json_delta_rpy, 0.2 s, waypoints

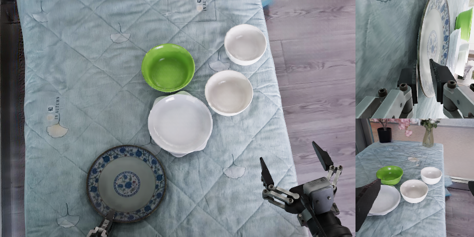R 423 -197 263, 95 17 -25, 18 -98 2, 100. L 384 152 23, 79 -42 -45, 41 -20 89, 15. Camera 153 34 1208, 35 -4 -94, -12 -99 0

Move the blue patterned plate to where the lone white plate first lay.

{"left": {"position": {"x": -14.6, "y": 8.8, "z": 11.8}, "rotation": {"roll": 0.3, "pitch": 0.1, "yaw": 0.0}, "grip": 0.16}}
